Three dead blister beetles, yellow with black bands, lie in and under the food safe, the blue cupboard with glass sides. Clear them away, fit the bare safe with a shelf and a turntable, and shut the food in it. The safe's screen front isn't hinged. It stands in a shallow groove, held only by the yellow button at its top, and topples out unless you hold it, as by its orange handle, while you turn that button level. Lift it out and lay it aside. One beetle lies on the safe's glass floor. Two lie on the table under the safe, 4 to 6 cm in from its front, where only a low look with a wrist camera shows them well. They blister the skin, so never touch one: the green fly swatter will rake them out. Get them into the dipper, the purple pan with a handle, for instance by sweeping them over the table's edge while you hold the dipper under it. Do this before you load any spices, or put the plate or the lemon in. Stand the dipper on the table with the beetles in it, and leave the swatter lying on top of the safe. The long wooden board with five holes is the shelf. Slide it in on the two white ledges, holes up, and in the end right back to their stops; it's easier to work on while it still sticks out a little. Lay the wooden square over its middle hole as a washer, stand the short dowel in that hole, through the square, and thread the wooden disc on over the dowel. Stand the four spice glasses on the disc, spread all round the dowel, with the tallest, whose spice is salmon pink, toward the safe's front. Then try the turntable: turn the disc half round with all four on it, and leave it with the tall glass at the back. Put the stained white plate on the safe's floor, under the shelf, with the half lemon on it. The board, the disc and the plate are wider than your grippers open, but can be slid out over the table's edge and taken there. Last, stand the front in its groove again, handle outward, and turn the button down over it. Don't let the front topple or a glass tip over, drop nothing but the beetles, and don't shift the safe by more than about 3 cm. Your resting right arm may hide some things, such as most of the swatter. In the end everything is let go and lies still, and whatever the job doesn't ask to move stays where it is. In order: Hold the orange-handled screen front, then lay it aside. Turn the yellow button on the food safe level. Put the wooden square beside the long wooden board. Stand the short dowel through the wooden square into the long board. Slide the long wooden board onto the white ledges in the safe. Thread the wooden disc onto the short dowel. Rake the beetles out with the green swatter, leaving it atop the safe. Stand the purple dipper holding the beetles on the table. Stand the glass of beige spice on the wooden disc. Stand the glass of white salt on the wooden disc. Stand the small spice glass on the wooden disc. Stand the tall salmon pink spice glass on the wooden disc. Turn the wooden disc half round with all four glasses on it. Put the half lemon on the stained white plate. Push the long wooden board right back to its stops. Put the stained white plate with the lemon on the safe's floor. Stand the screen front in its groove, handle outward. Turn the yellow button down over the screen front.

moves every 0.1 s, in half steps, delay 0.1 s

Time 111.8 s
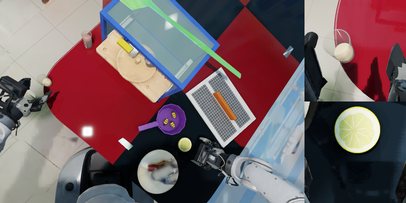C576 R592695220454585526545497589092e629569173 L438692285546548575585500448066e391637162

L478508495e503500490
L490504497e507504492
hold
hold
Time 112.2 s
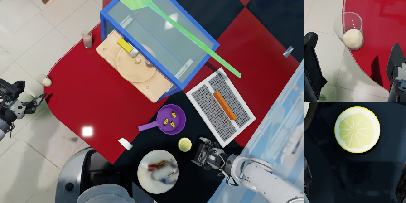C576 R592695220454585526545497589092e629569173 L436693284546548575585500448066e391637160

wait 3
L503508510500498500500
L509518521
L518534535
L523544548
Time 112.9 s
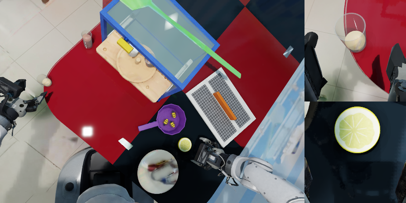C576 R592695220454585526545497589092e629569173 L436696287545549575586500449066e393639163

L523534544
L522518534
L513506519500500498460
L506502506500500498460
